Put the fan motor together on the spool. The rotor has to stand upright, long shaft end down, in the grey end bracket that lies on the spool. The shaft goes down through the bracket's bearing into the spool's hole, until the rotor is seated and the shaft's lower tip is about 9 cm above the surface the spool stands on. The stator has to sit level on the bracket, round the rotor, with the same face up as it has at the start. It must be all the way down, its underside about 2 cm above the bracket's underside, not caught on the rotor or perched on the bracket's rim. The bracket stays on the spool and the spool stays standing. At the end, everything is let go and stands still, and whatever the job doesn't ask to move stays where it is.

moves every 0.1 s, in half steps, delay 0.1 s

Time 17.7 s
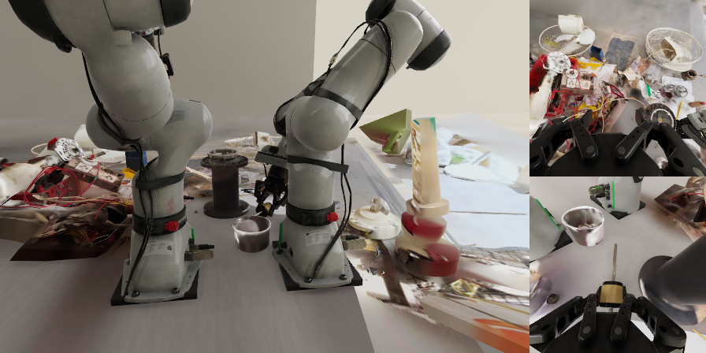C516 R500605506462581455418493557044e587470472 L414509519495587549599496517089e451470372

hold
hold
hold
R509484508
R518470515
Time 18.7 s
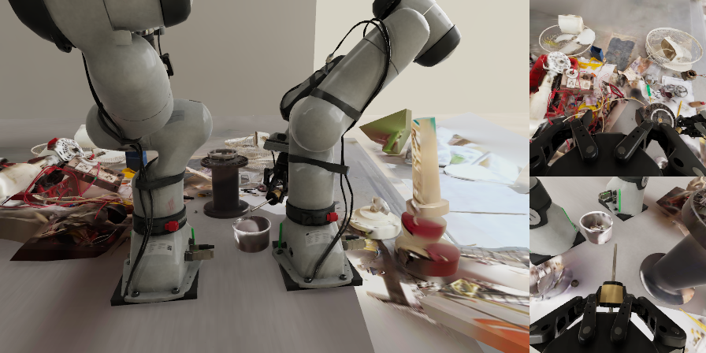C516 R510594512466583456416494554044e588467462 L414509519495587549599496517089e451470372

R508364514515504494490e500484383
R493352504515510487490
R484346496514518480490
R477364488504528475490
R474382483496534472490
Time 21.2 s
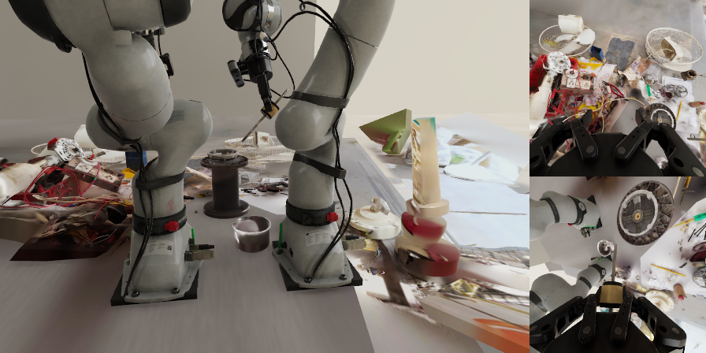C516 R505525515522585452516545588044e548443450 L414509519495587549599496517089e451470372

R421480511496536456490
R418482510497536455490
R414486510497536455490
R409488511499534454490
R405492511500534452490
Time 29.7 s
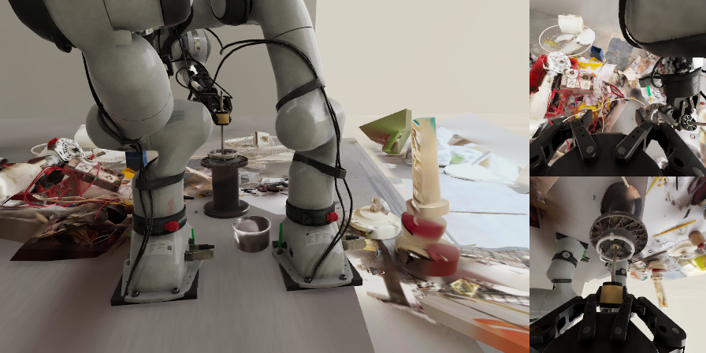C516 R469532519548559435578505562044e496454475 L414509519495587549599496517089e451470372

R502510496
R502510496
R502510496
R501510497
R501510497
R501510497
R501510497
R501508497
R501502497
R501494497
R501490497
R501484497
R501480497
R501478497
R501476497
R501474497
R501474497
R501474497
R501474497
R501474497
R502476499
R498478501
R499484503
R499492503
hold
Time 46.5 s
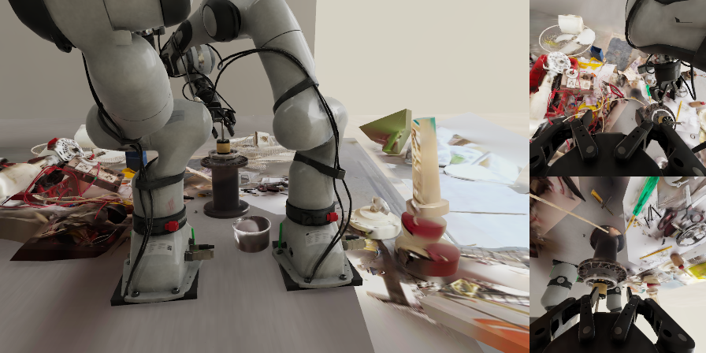C516 R469548541542571444581498559062e491460482 L414509519495587549599496517089e451470372

R567506549531504514528
R565508546530504515527
R568508546531506517514
R568510551533506518500
R567510549532506516500
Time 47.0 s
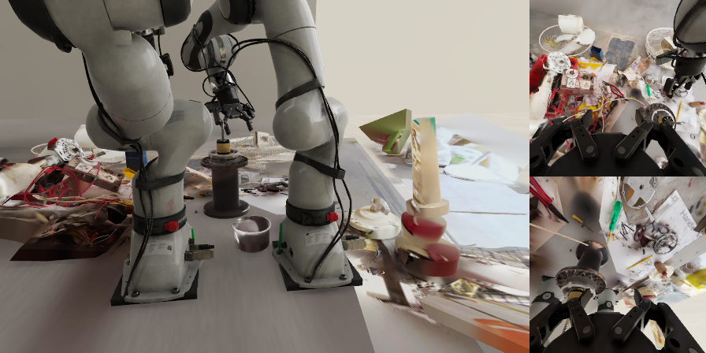C516 R482549552534584459583494555089e502452477 L414509519495587549599496517089e451470372

R568508551532506516500
R567508552533508518500
R565506553532508516500
R566504554533510518500
R567504556533510518500
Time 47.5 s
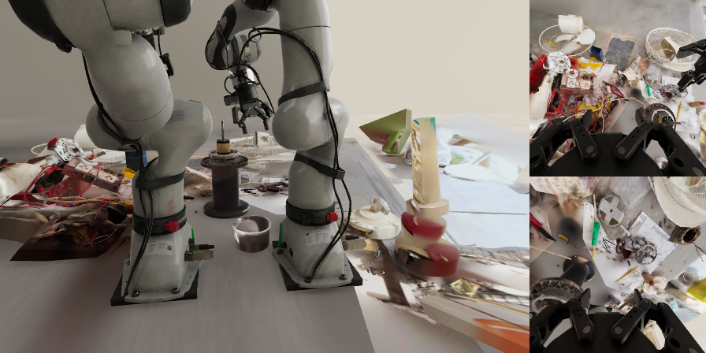C516 R496550563524594476586491550089e514446471 L414509519495587549599496517089e451470372

R564502555533510518500
R564502555533510518500
R565502557532508516500
R569502560531508517500
R548500544523504512500
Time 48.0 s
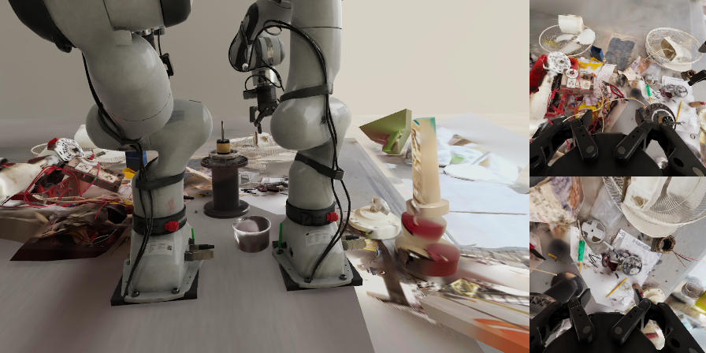C516 R509552574512599495590491543089e524443467 L414509519495587549599496517089e451470372

R552500546521504513500
R553502552523504512500
R562504564525506516500
R549504550520506514500
R550506552518506515500
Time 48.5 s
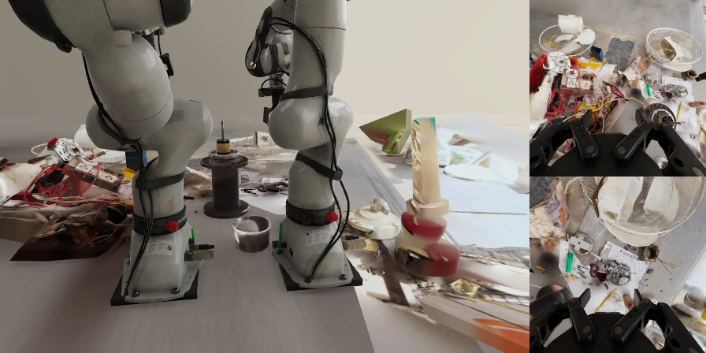C516 R521553583506599509592491539089e529443466 L414509519495587549599496517089e451470372

R552508558518506515500
R558512568521508516500
R554514561516506512500
R559520567516508507500
R562524573516508507500
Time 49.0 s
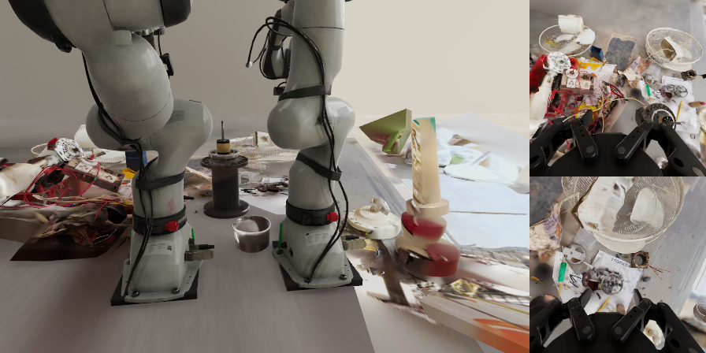C516 R531555589496598520593496536089e530443467 L414509519495587549599496517089e451470372

R570528582516508507500
R561524571513506502500
R565524578513506502500e467528574
R560526585514506504500e471534581
R555526584512504505500
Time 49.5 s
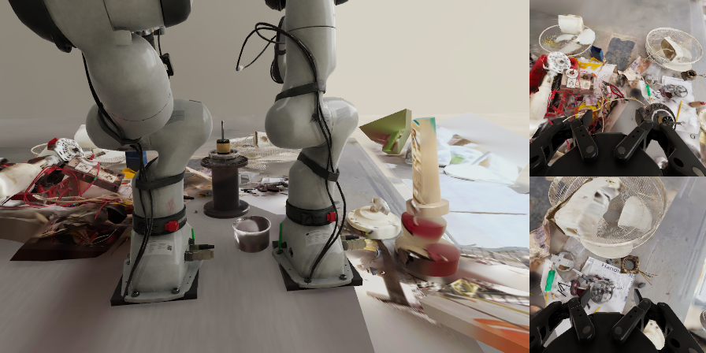C516 R542559597491596528594499533089e526446474 L414509519495587549599496517089e451470372

R557542587512504505500
R552558590511504503500
R535552577510504501500
R523562572506504499500
R512564565
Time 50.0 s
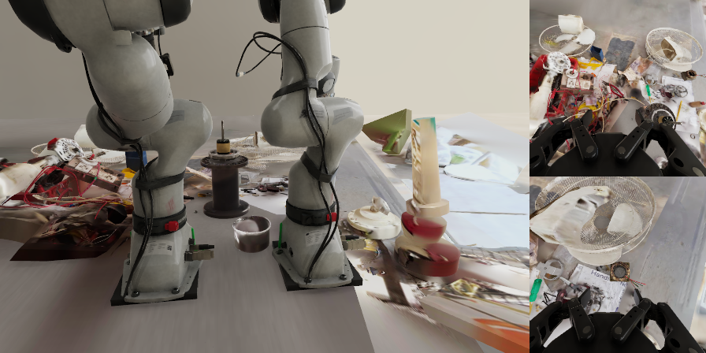C516 R550566606488593534595501531089e524450484 L414509519495587549599496517089e451470372

R504558560
R504554555
R504550551
R505544548
R504538544
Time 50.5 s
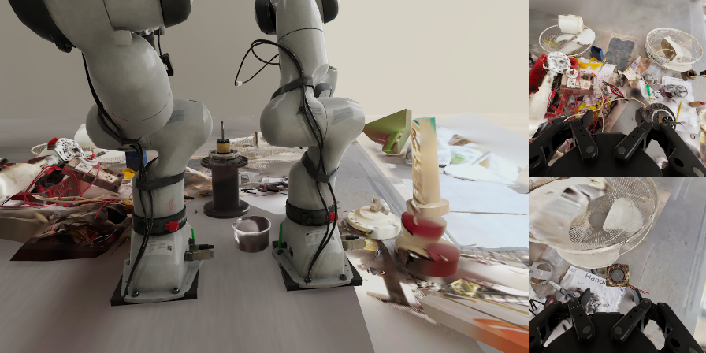C516 R550575610489594534595500531089e522455492 L414509519495587549599496517089e451470372

R505532541
R504530539
R504528539
R504528539
R503530537
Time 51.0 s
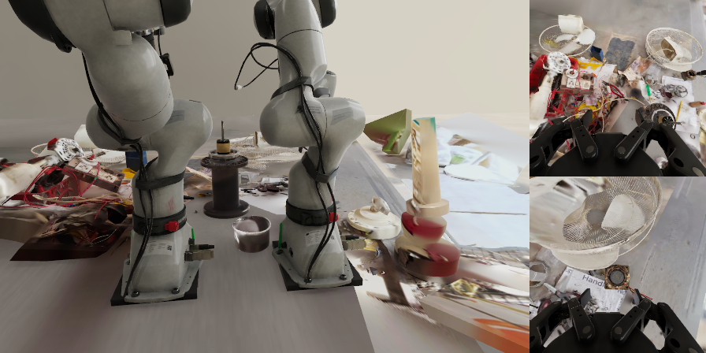C516 R550579612489594534595500531089e521458495 L414509519495587549599496517089e451470372

R505526536
R504520535
R505516532
R505512532
R505512532
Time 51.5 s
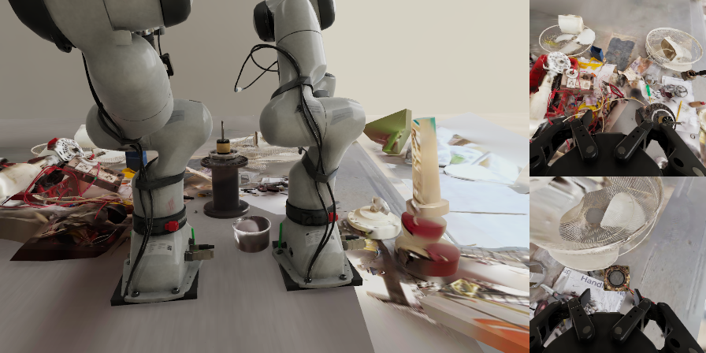C516 R550581612489594533595500531089e521459497 L414509519495587549599496517089e451470372

R504512530
R506514527
R504512519
R504508511
R500502504
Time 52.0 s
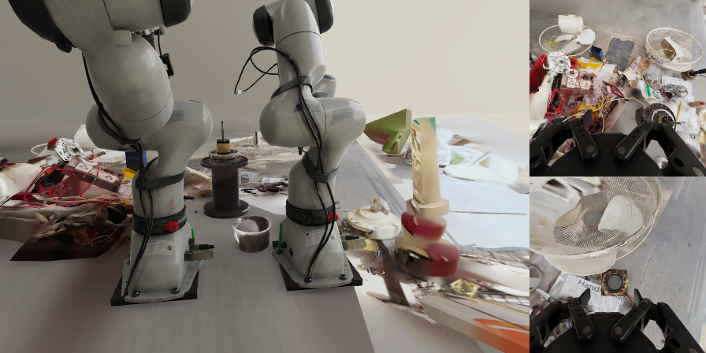C516 R550582616489593535595500530089e520461499 L414509519495587549599496517089e451470372

R499496498
R498492497
R497492495
R497494495
R499494494
R499494494
R499494494
R497494495
R496496493
R498498492
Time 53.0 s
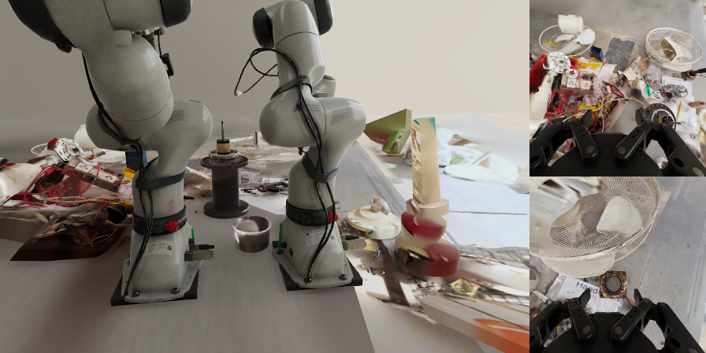C516 R551582617490593536595499530089e520462500 L414509519495587549599496517089e451470372

R498500492
R498502492
R498502492
R497502495
hold
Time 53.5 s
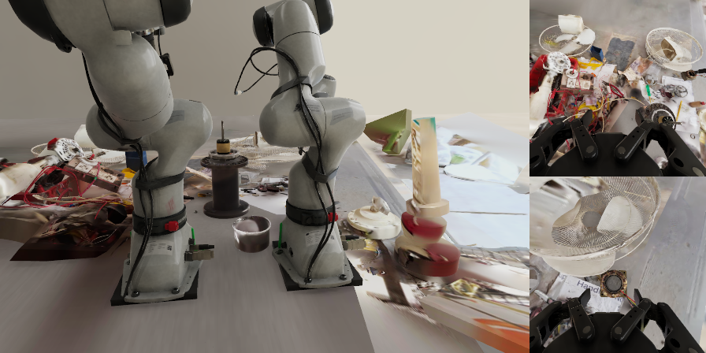C516 R551582616489593535595500530089e520461500 L414509519495587549599496517089e451470372

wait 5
R499512505
R498522508
R498534513
R500544516
R505552520
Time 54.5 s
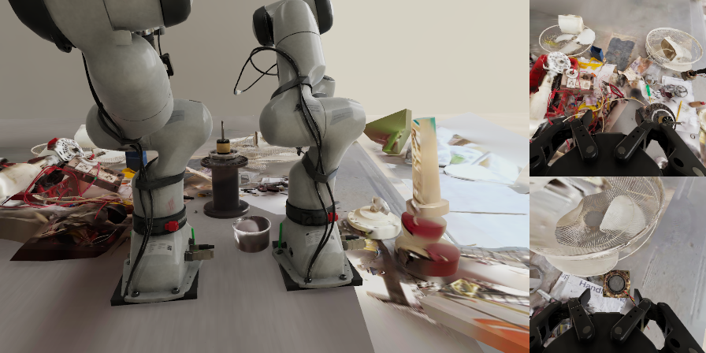C516 R548583616488593535595501531089e520462500 L414509519495587549599496517089e451470372

R509558525
R513556527
R513554531
R513542531
R513536531
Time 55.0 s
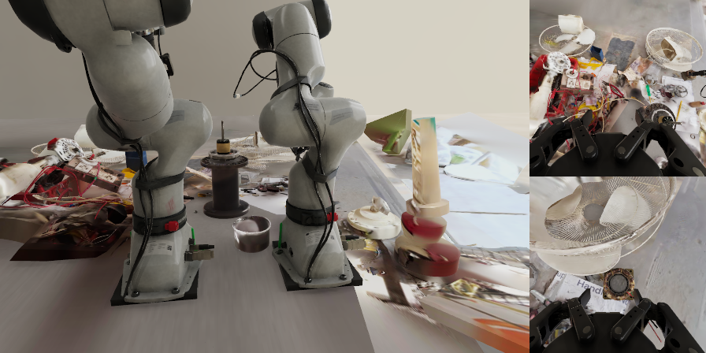C516 R547590616488593534595501531089e520464503 L414509519495587549599496517089e451470372

R514534529
R514532529
R513534527
R513536527
R513536527
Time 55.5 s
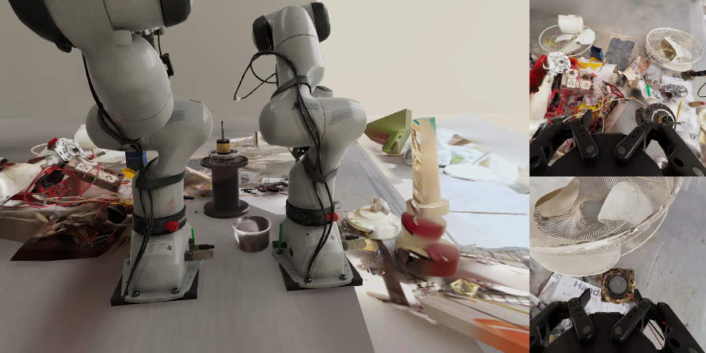C516 R547594616488593534595501531089e520466505 L414509519495587549599496517089e451470372

R513532527
R515526526
R515522526
R512520525
R511520524
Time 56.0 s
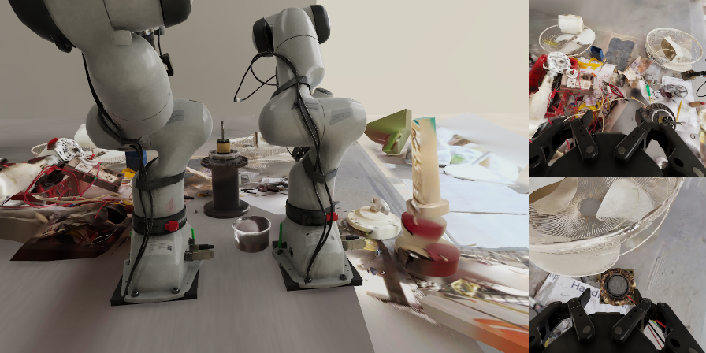C516 R548596617488593535595501531089e520468506 L414509519495587549599496517089e451470372

R512518521
R509514516
R505508509
hold
R497494499
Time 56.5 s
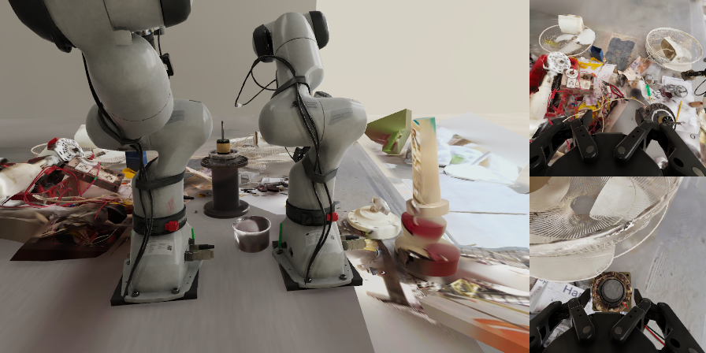C516 R549599620489593535595499530089e520471509 L414509519495587549599496517089e451470372

R498492497
R497492495
R499494494
R499494494
R499494494
R499494494
R499494494
R498496492
R498498492
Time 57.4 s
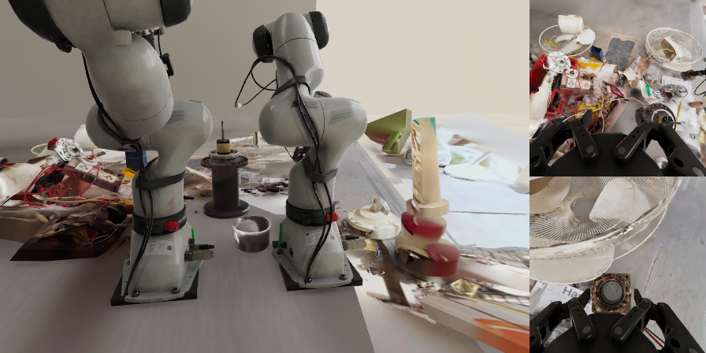C516 R549598621489593536595499530089e520471509 L414509519495587549599496517089e451470372

R498500492
R498500492
R497500495
hold
hold
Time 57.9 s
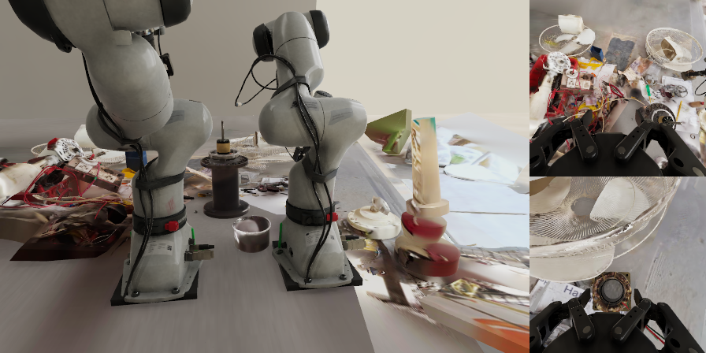C516 R549598620489593536595500530089e520471509 L414509519495587549599496517089e451470372

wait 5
R501508502
R499514503
R500520504
R501524506
R504528507
R508528509
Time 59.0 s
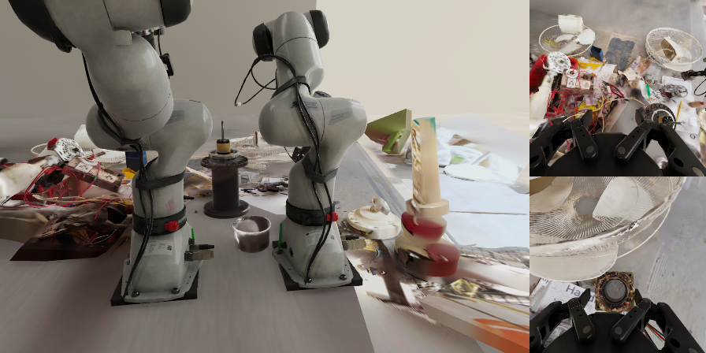C516 R548599619488593535595500531089e520471509 L414509519495587549599496517089e451470372

R509532511
R511534515
R511530515
R511530515
R512530514
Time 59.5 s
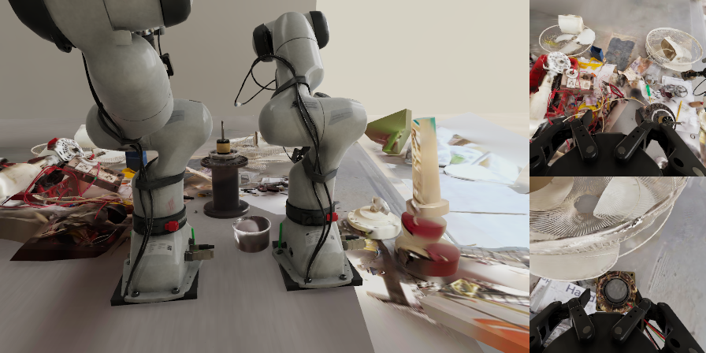C516 R547600619488593535595501531089e520471509 L414509519495587549599496517089e451470372

R512530514
R512530514
R511530512
R511530512
R510530510
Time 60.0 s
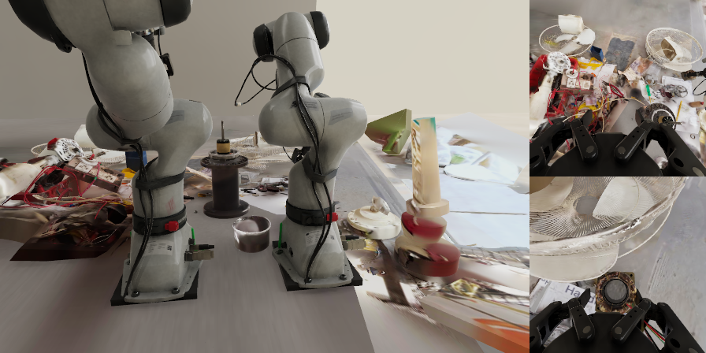C516 R547600619488593536595500531089e520471509 L414509519495587549599496517089e451470372

R510530510
R509530508
R509530508
R509530508
R509530508
R509530508
R508528507
R508528507
R508528507
R508528507
R512520505
R514512501
R516508500
R517504497
R517504497
R517504497
R517504497
R517504497
R517504497
R517504497
R517504497
R517504497
R517504497
R517504497
R517504497
R517504497
R517504497
R517498497
R517494497
R517492497
R517490497
R517490497
R517490497
R515490498
R510492497
R505492497
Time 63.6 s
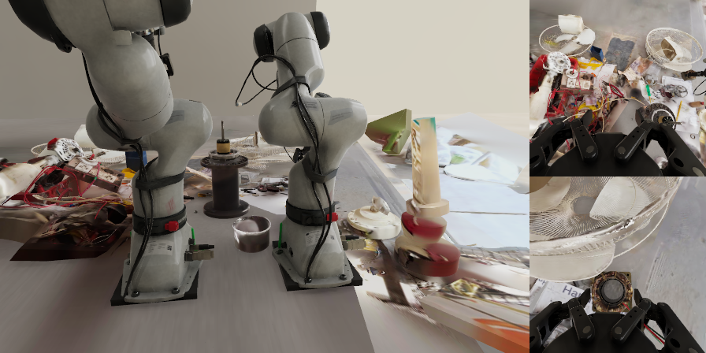C516 R550599620489593536595500530089e520471509 L414509519495587549599496517089e451470372

R499494498
R497494499
R496494500
R496494500
R497494502
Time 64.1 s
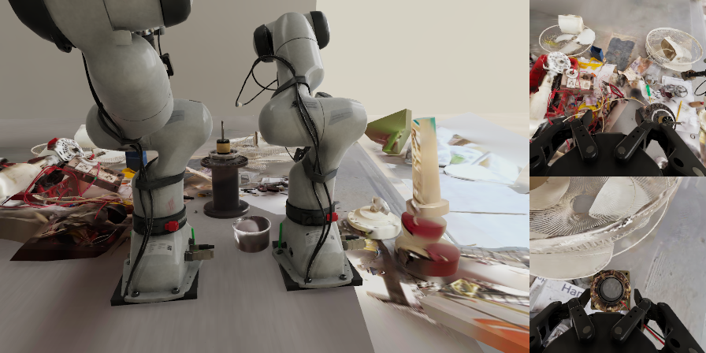C516 R550599619489593535595499531089e520471509 L414509519495587549599496517089e451470372

R498496501
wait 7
R500502500
R500504500
R500508500
R499512503
R499516503
R499522505
R500526507
R500532507
R501534509
